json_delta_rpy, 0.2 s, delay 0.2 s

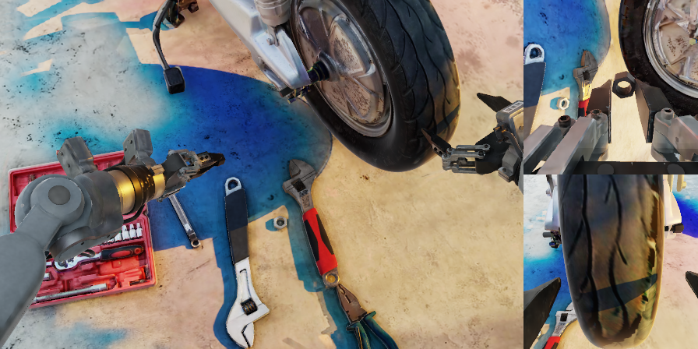R 501 -344 335, 84 33 -42, 37 -93 1, 101. L 553 -3 206, 37 -73 -58, 13 -58 81, 19. Camera 103 12 1191, 38 -8 -92, -20 -98 0

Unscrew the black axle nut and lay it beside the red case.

{"right": {"position": {"x": -10.7, "y": -3.9, "z": 4.9}, "grip": 1.00}, "left": {"position": {"x": -10.5, "y": 7.4, "z": -8.4}, "rotation": {"roll": 4.3, "pitch": 1.0, "yaw": 0.0}, "grip": 0.00}}
